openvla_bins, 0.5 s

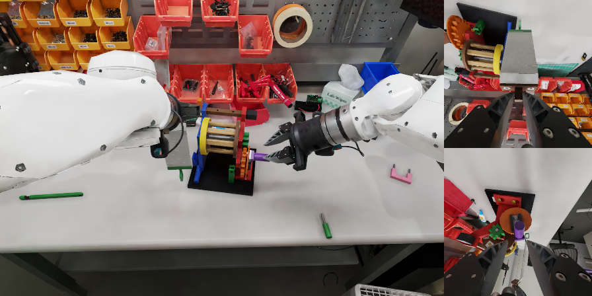R 111 3 653, -68 27 68, -15 85 -50, 34. L -117 -78 593, -3 -8 100, -100 4 -3, 13. Camera 672, 0 -67 -74

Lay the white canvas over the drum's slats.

128 128 128 128 128 128 101 174 132 119 130 142 145 0
